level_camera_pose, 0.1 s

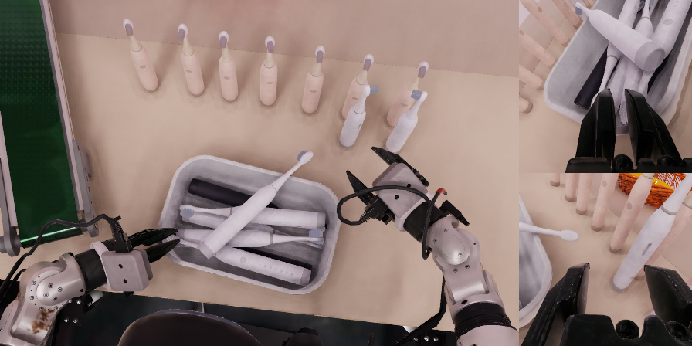R 144 866 262, -57 33 75, 72 -24 65, 41. L -122 893 166, 82 37 43, 23 48 -85, 8. Camera 972, 0 96 28, 100 0 0
R536716316443533575572476565041 L470723291582537543523548415008

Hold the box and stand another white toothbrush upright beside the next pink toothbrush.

R534713310433536565557468576042 L469725291581540542522547414009
